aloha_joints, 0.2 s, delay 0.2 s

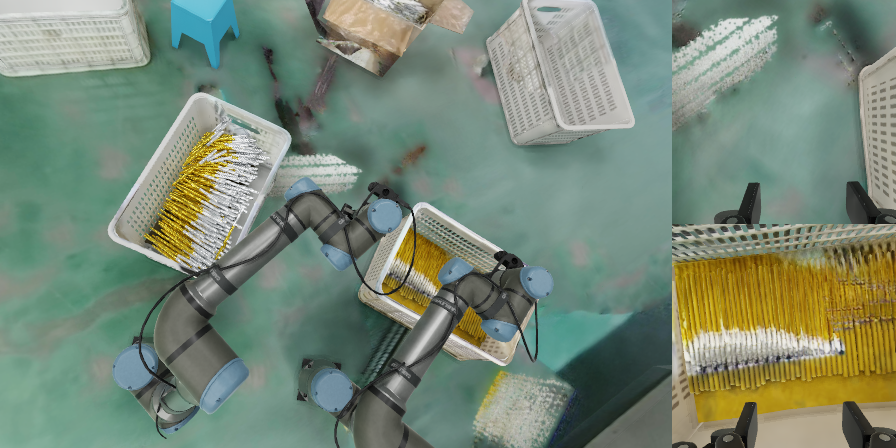R joints -120 -87 -90 -92 91 -4, 351 -628 363, 6 -2 -100, -44 -90 -1, 60. L joints -129 -114 -57 -87 96 -20, 484 -257 383, 23 -7 -97, -33 -94 -1, 59. Camera 142 21 1503, 27 -18 -95, 13 -97 22
[-2.257, -1.994, -0.992, -1.526, 1.670, -0.341, 0.68, -2.093, -1.510, -1.564, -1.598, 1.597, -0.063, 0.68]

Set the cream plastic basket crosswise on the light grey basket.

[-2.277, -2.018, -0.966, -1.522, 1.666, -0.354, 0.67, -2.149, -1.541, -1.538, -1.578, 1.603, -0.120, 0.67]
